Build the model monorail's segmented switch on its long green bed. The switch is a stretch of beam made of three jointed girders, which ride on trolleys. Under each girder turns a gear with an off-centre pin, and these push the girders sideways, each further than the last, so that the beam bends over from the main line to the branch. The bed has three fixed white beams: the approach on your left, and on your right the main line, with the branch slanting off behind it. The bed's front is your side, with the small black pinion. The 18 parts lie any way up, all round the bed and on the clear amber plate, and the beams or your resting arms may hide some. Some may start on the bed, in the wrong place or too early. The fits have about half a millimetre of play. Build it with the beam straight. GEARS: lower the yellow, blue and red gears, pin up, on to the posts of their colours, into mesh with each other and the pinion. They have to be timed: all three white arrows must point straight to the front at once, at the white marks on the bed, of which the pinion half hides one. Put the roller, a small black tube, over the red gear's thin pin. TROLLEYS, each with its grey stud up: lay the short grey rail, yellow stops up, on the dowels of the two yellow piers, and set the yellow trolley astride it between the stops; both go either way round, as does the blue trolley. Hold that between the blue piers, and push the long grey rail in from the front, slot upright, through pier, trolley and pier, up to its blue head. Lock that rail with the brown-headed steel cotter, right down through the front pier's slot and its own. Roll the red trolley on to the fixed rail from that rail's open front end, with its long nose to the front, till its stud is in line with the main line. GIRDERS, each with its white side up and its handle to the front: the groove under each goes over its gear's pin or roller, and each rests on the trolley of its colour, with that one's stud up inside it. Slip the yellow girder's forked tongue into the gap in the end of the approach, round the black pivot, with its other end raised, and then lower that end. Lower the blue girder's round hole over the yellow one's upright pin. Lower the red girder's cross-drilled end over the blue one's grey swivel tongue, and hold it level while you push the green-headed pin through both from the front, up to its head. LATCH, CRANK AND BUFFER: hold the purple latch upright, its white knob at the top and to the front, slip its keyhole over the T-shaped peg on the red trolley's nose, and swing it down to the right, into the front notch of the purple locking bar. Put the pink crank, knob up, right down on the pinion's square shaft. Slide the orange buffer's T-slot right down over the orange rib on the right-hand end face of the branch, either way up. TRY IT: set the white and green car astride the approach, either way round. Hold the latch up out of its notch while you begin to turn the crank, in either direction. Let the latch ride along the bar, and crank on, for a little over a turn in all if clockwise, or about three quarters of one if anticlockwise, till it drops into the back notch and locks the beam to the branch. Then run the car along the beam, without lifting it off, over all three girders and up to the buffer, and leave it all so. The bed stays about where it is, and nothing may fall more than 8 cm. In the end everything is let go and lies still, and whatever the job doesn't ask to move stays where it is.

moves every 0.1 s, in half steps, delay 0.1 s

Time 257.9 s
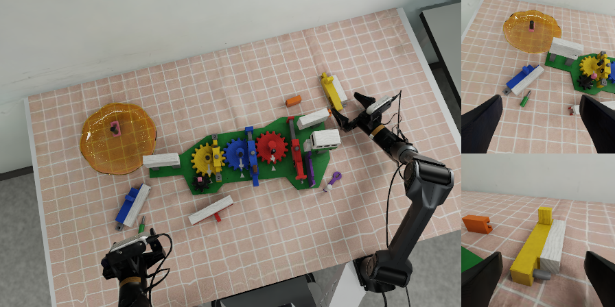C575 R593788371444524579582502557092 L440733259482570569594491534089

hold
R488504513
R476508527502500501500
R468512533
R466514534
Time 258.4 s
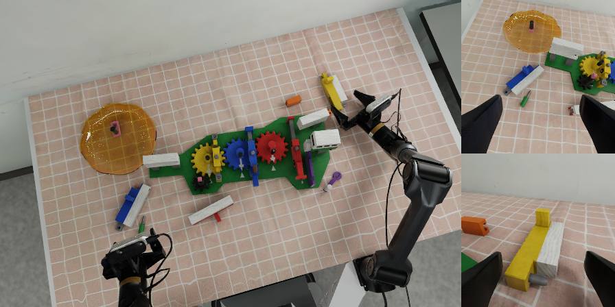C575 R592788374444523580582501557092 L440733259482570569594491534089

R474514528
R482514522
R490512516
R492510512
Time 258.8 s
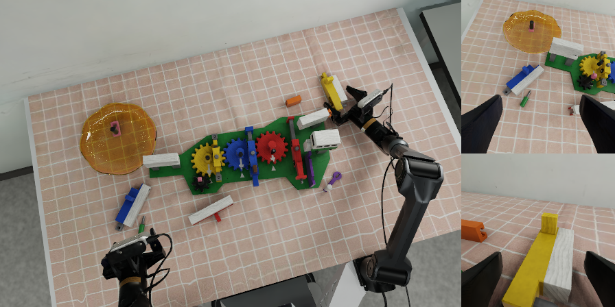C575 R587789378443522579581500558092 L440733259482570569594491534089

R496508507
R497508505
R497508503
R498508501
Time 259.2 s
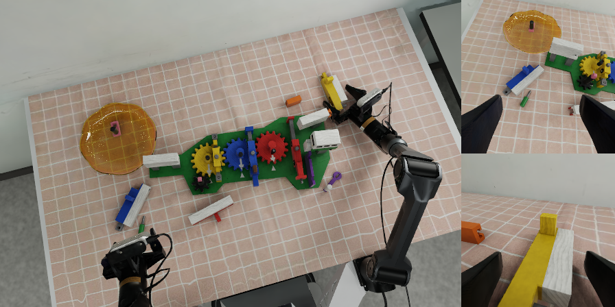C575 R587790379443522579581500558092 L440733259482570569594491534089

R498506501
R498506501
R498506501498500499460
R498504501498500499460
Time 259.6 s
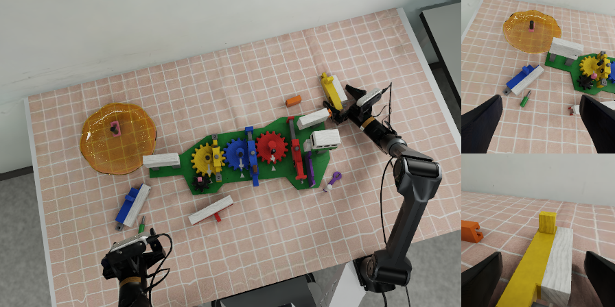C575 R587790379444523579582500558085 L440733259482570569594491534089

R498500499500500500460
R498500499500500500460
R500500500500500500460
R500500500500500500460
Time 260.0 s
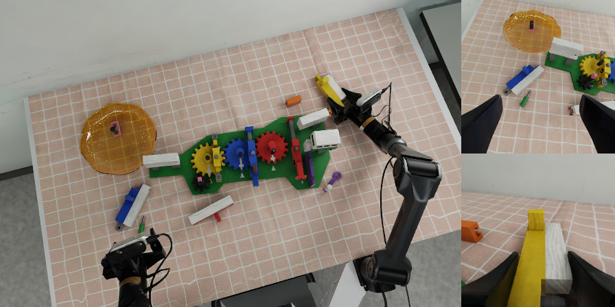C575 R587791379444524580582501557052 L440733259482570569594491534089

R500500500500500500460
hold
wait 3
R500474500 L520506518500508494460
R498448499 L539510533499518487460
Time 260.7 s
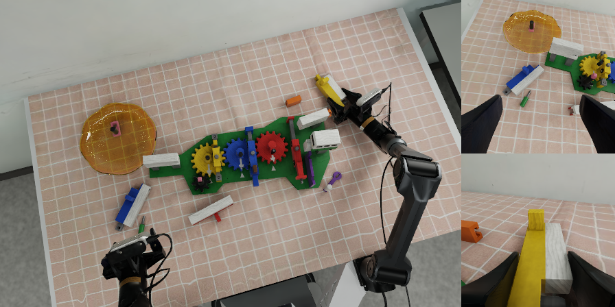C575 R587791379444524580582501557052 L440733259482570569594491534081

R502410492 L569514552498530479460
R502374486 L588518565497536474479
R488348474507494498490 L611516572496542470492
R480338466510492492490 L625516573494544467500
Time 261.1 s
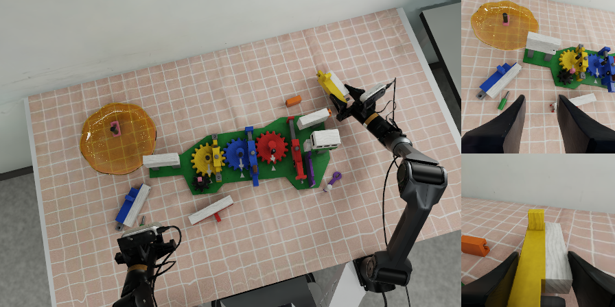C575 R586779378445525579582502557052 L451737267502573569596480519035

R459344460521494477490 L633516567493544465500
R439354459528494464490 L639518562493542465500
R415380461538494450490 L644520551490540466500
R403402461544494444490 L646518542490540468500
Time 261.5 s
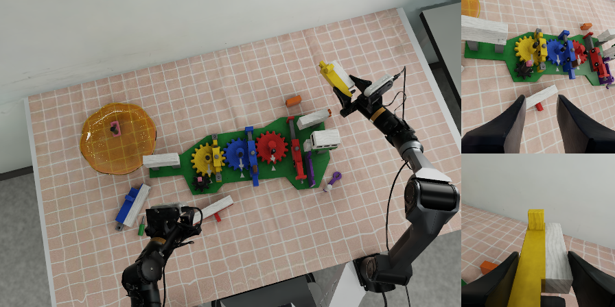C575 R581755373446524580580485559052 L472742277533573560592461498034

R401422459546494438490 L641520532489536470500
R405432454544494435490 L634520524489534472500
R407438439543492433490 L621518514490528477500
R407440429541490432490 L609516509491524479500
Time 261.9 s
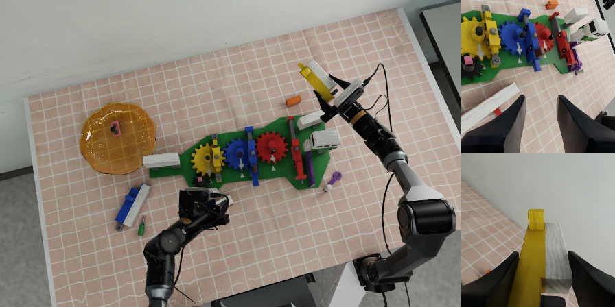C575 R561743365449524583560441554052 L497747282557569544581444483034

R409450413537484431490 L593512502492520483500
R412458404535482431490 L581510501493518486500
R423482388523476432490 L565506499495514488500
R432502376512474431490 L554504498496512491500
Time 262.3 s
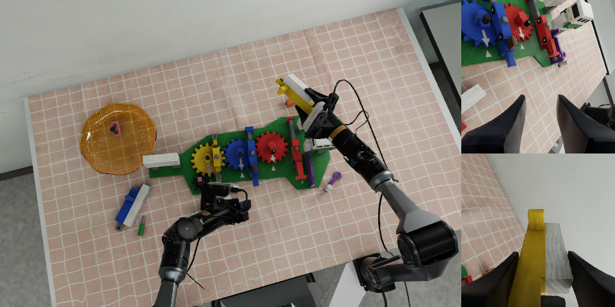C575 R548738352450529582529417547052 L509750283565567536575437479034

R455530368494474436490 L535500499498508493500
R473550364484476438490 L521496499501506496500
R486552361482472443490 L512494501
R489546358486464444490 L510494501
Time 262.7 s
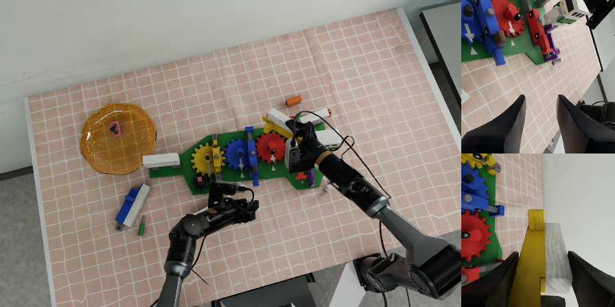C575 R540745327453554570484417553052 L513751283568565533573435478034

R478522366498452454490 L508496500
R468502373506446464490 L508496500
R465488391515446475490 L508496500
R468482404517448484490 L506496500
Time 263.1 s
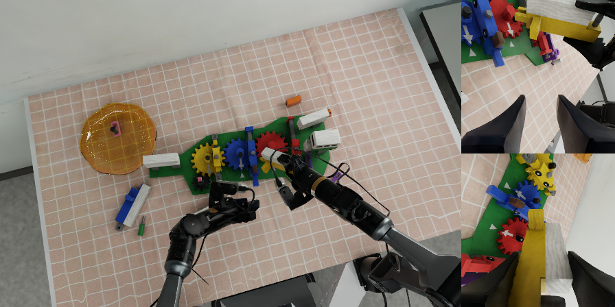C575 R536749306449566555450425544052 L514750283569565533572435477034

R473484422515456490490
R480484435515462492490
R485486448512470495490
R490486460509476496490
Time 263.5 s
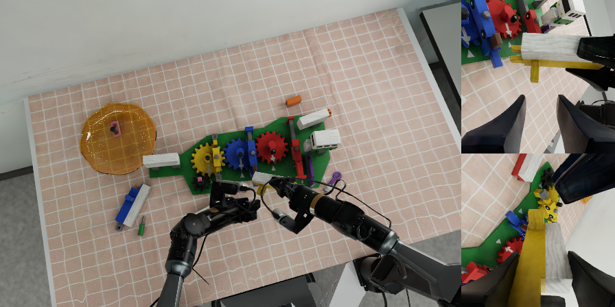C575 R532748295442566547438427527052 L514750283569565533572435476034

R496486478507486498490
R499488489506494500490
R501490496
R500488500
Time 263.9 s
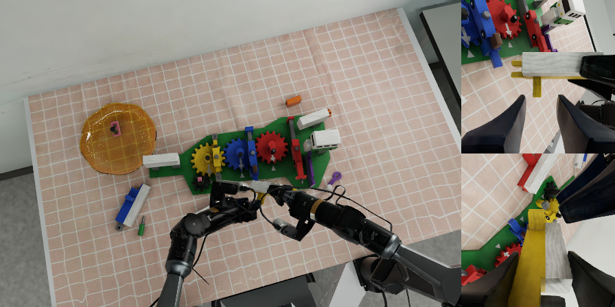C575 R531747291440567544434428521052 L514750283569564533572435476034

R501488502
R501488502
R499490502
R499492502
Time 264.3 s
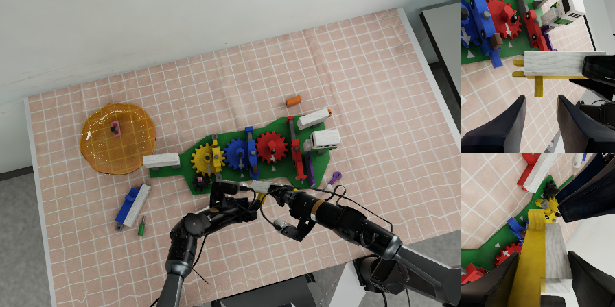C575 R531746291440566544435427520052 L514750283569564533572435476034

R499496502
R499496502
hold
hold
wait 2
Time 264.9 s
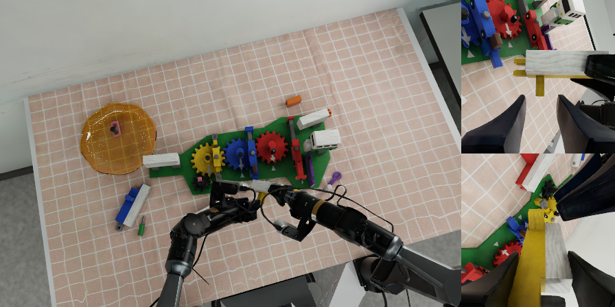C575 R531746291439566545435427520052 L514750283569564533572435476034

hold
L509514505499500502500
L520526510501502502500
L528532512
L527530516
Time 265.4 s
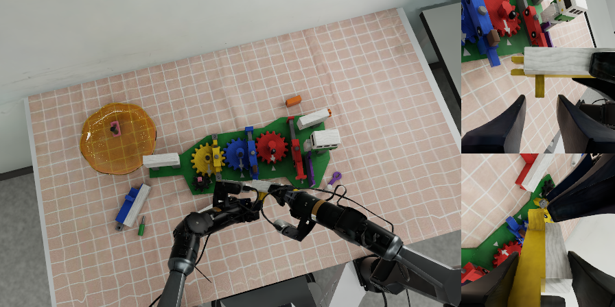C575 R531746291439566545435427519052 L516753283569565531572435476034

L522524512
L518518511
L512510509
L509506506
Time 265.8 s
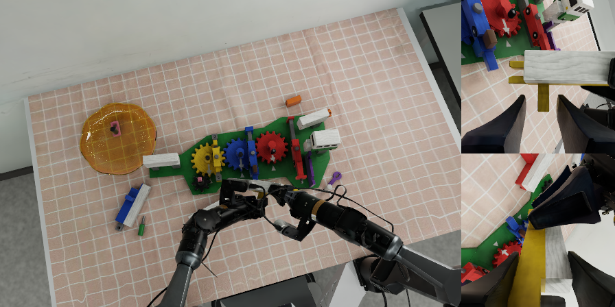C575 R531746291439566545435427519052 L520757285569565532573435476034

L503504503
L501502502
hold
hold
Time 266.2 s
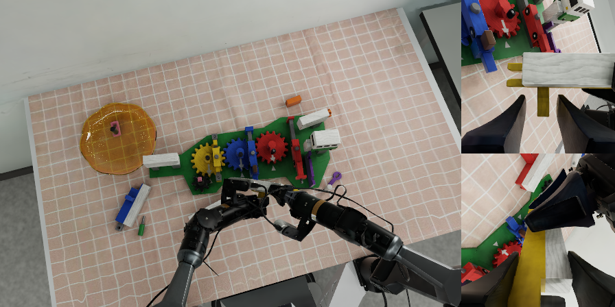C575 R531746291439566545435427519052 L521757286569565533573435476034

hold
hold
L500500500502500501465
L500500500502500501465
L500500500500500500481
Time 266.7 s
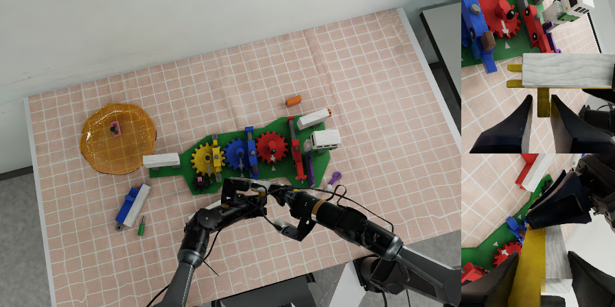C575 R531746291439566545435427519052 L521757286569565533573436476015

L499502498500500500489
L499502498500500500489
L498502499499500502489
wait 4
R500500500499500502516
R500500500500500500516
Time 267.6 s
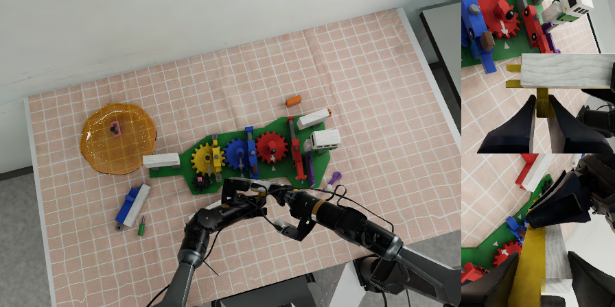C575 R531746291439566545435427519053 L521757286569565533573436476012

R498500499500500500512
R501504498
R516488488 L502496501
R532470475 L504496501
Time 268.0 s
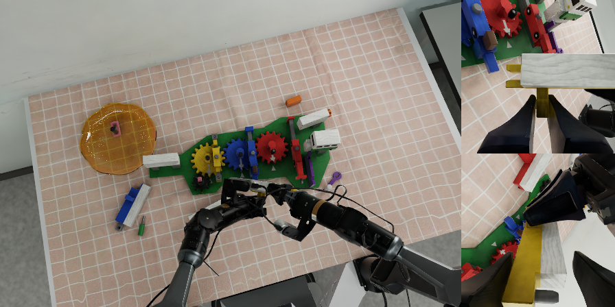C575 R531745291438564545436426519066 L520758286568566533574437475012

R553464481491512502500 L504496501
R566466493484526506500
R571476515473542515524 L479506515498496506490
R572490532464556519524 L455514529496492515490
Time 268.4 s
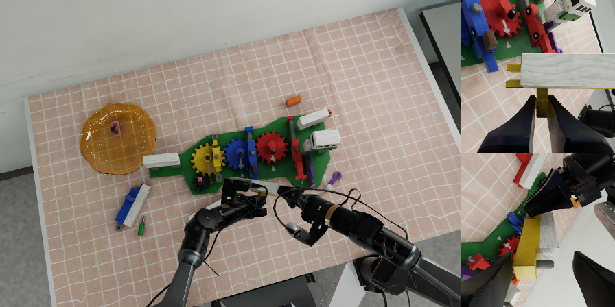C575 R538738289440564548441424526072 L520758286568566533574437476012

R571500538460562524512 L420520549496484530490
R569502535459564528500 L393522564495478540490
R570502531461564531500 L370524575498470545490
R569502527460562533500 L358524580500466548490
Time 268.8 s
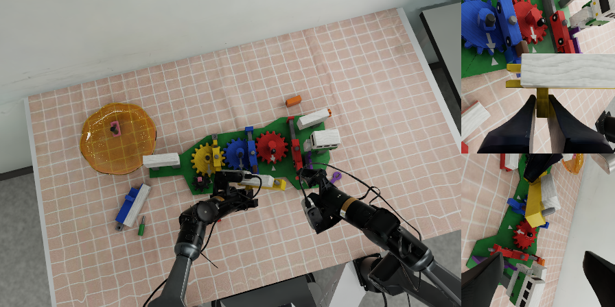C575 R551736296449565556471425560089 L507762294551578535586451485012

R568504523460562533500 L354524579504464545490
R569506521462562533500 L356522579509464542490
R568506516463564536500 L371520573513468535490
R567504514465564538500 L385520566516472531490
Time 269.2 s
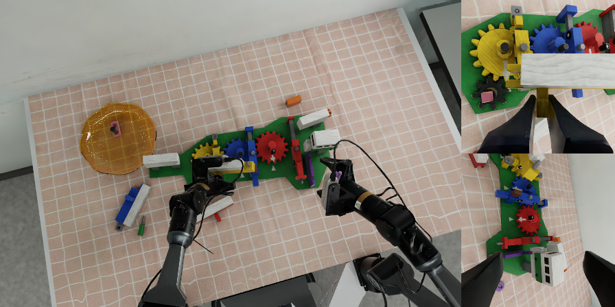C575 R562735300457566561510436576089 L485767305524587543596473501012

R566504510467564539500 L406524555516478525490
R564506507467562539500 L423526548515484521490
R563506505468562541500 L447528533513490514490
R564506503470562542500 L468532520508494508490
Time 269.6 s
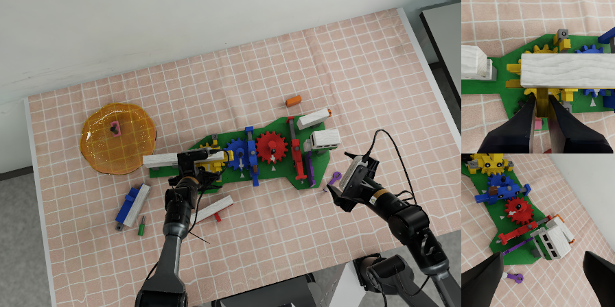C575 R570734302464567565545452575089 L474772311511587548598483509012

R561506498471562544500 L480522511505496503490
R559508495471562544500 L485510508
R556508492473558545500 L487498509505498503490
R552508491476556543500 L488496507506498502490
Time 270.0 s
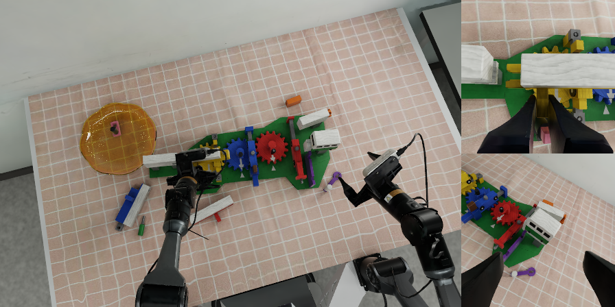C575 R581732303472567569582479553089 L473776312509586549598484510012

R546508490479550538500 L488496507
R540510490480546536500 L490496506
R532510490483538531500 L495496503
R526510488486532527500
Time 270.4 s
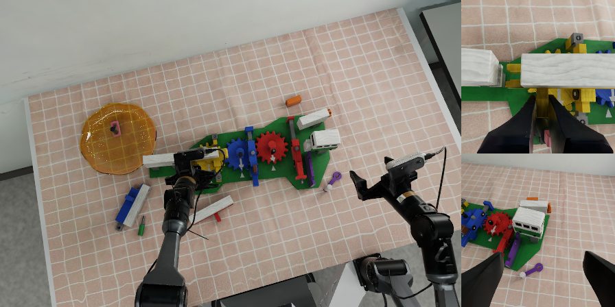C575 R587731303478567570596501529089 L471776313508586551598484511012

R520510489488524522500
R515512490489520518500
R508514492491512512500
R504514493492506506500
